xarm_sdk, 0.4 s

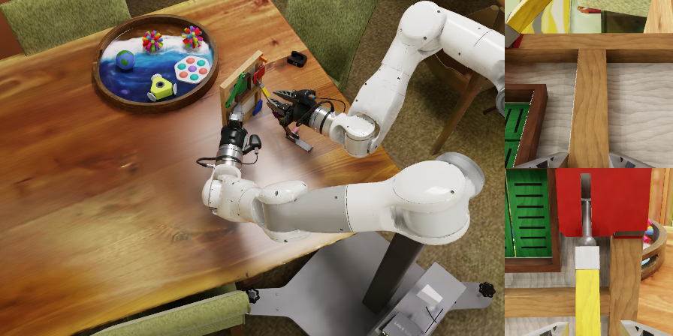R 548 25 140, 98 8 -18, 8 -100 1, 24. L 607 111 110, 59 -80 4, 5 -1 -100, 18. Camera -33 693 1204, 36 -36 -86, -71 -70 0
right.set_servo_cartesian([547.7, 25.0, 140.3, 176.4, -79.6, 8.4])
right.set_gripper_position(246)
left.set_servo_cartesian([607.2, 111.0, 109.8, -87.9, 1.6, -143.6])
left.set_gripper_position(183)

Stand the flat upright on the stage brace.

right.set_servo_cartesian([538.4, 5.7, 164.7, 176.3, -75.9, 8.8])
right.set_gripper_position(669)
left.set_servo_cartesian([607.2, 111.1, 109.8, -87.9, 1.7, -143.5])
left.set_gripper_position(0)
